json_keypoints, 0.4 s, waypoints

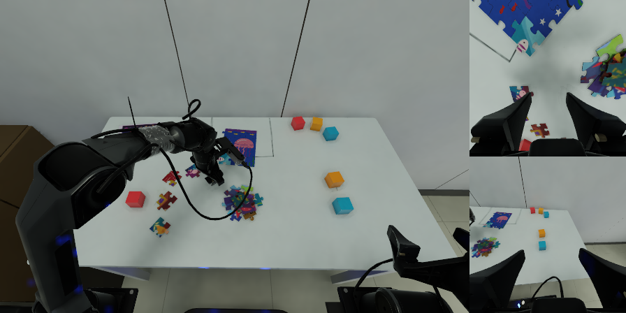R 106 -334 251, 84 -15 -51, -10 -99 13, 100. L 359 93 47, 5 5 -100, -79 -60 -7, 64. Camera 9 0 617, 60 1 -80, 0 -100 -1
{"right": {"points": [5.0, -315.6, 312.3, 112.3, -275.1, 242.7, 100.4, -393.2, 258.7]}, "left": {"points": [353.3, 87.7, 166.3, 326.1, 68.2, 43.7, 392.5, 118.7, 49.5]}}

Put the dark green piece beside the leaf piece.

{"right": {"points": [5.0, -315.7, 312.3, 112.3, -275.3, 242.8, 100.4, -393.4, 258.9]}, "left": {"points": [290.3, -10.1, 169.0, 259.7, -34.3, 48.1, 327.8, 13.2, 49.9]}}
